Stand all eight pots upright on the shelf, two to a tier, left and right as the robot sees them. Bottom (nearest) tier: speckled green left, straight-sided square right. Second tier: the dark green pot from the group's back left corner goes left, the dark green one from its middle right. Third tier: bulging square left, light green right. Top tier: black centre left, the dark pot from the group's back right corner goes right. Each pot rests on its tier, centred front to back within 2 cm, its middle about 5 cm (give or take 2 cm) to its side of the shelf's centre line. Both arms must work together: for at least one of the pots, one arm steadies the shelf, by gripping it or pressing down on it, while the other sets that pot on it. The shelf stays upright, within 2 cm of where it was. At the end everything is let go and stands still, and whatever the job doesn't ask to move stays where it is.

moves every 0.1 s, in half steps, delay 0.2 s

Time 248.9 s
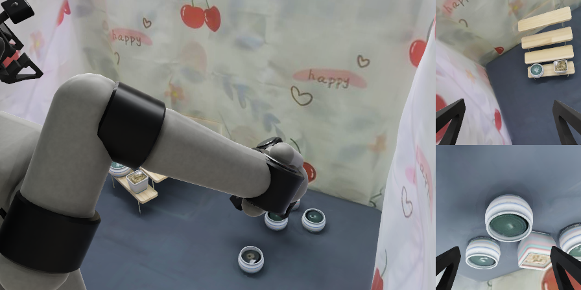C536 R537682439526596511458501591089e516588358 L399578443534565568561539431089e324551356

R498498502
R496498502
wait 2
R502518504
R507538505
R505562505
R501576508
R495562509
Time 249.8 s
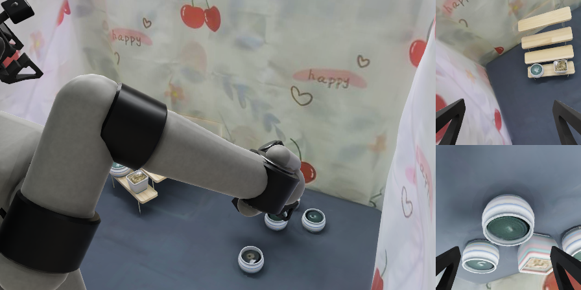C536 R540688440526596511458501591089e514591361 L399578443534565568561539431089e324551356

R491542509
R493516509
R495502509
R497498504
hold
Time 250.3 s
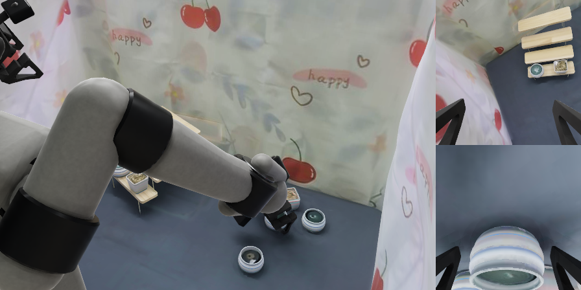C536 R539698441525596510458501591089e509598366 L399578443534565568561539431089e324551356

R500496502
R500496504
R500496504
R500498502
R500496502
R500496504
R500496504
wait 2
R500498502500500500460
R502498502500500500460
